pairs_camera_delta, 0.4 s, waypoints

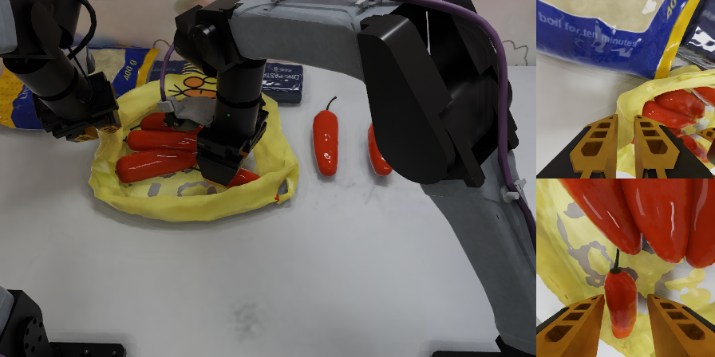R -60 -15 658, -16 70 70, 36 -62 70, 48. L -248 -74 655, 6 33 94, 94 -35 6, 14. Camera 570, -1 -54 -84

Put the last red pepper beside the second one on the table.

R: position x=-5 y=+5 z=+3 rotation rx=+0.2 ry=-0.9 rz=+0.0 grip=-1 | L: position x=+0 y=+0 z=+0 rotation rx=-0.1 ry=+0.3 rz=-0.5 grip=-5
